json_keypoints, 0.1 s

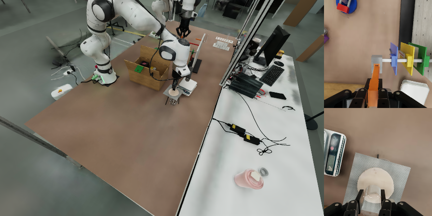R 640 -459 167, -1 0 -100, 20 -98 0, 35. L 485 -10 309, 2 -8 -100, 99 11 1, 15. Camera 847 -1159 868, -23 55 -81, 88 47 7
{"right": {"points": [640.5, -458.8, 286.5, 634.1, -432.4, 166.4, 644.9, -486.3, 166.6]}, "left": {"points": [482.2, -0.9, 428.2, 501.8, -8.3, 308.8, 467.3, -12.1, 308.5]}}

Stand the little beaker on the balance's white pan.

{"right": {"points": [649.3, -423.2, 298.9, 646.7, -413.6, 178.9, 650.6, -433.2, 179.0]}, "left": {"points": [482.3, -0.8, 428.3, 494.5, -9.0, 308.8, 474.6, -11.2, 308.6]}}
